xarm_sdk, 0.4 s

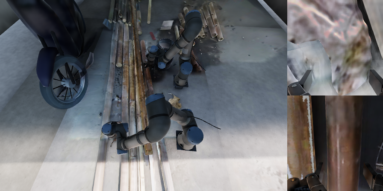R 388 -462 109, 16 3 -99, -97 -20 -16, 66. L 643 344 20, 0 0 -100, -97 24 0, 88. Camera 355 541 1191, 4 -50 -86, -100 -9 0
right.set_servo_cartesian([387.7, -462.1, 108.5, -170.8, 0.0, -78.5])
right.set_gripper_position(637)
left.set_servo_cartesian([643.1, 343.8, 20.4, -179.8, 0.3, -103.7])
left.set_gripper_position(849)

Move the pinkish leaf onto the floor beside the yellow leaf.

right.set_servo_cartesian([387.4, -461.9, 108.5, -170.8, 0.0, -78.6])
right.set_gripper_position(642)
left.set_servo_cartesian([642.7, 343.9, 14.6, -179.8, 0.2, -103.7])
left.set_gripper_position(850)
